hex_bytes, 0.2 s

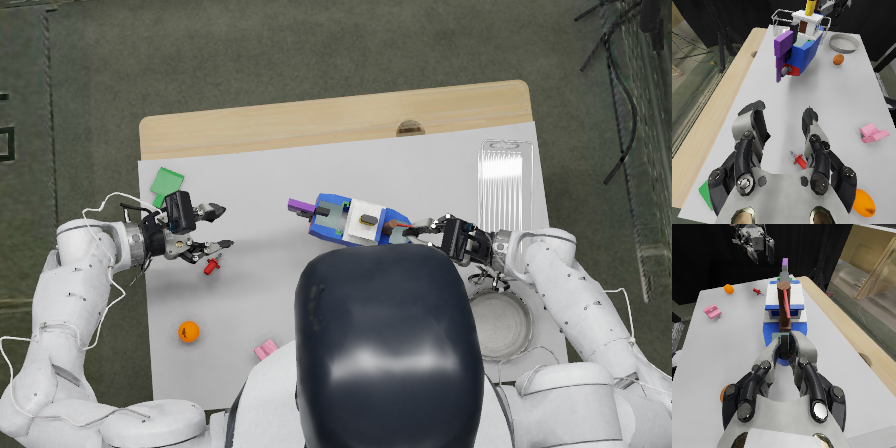R 135 1475 227, -95 23 23, 23 -1 97, 11. L -201 1478 237, 91 34 23, 26 -5 -96, 47. Camera 1625, 0 99 16, 100 0 0

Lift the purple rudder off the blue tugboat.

78C7FD8DD9A27577BBFFF7A18FB8696D18AC8E09E9
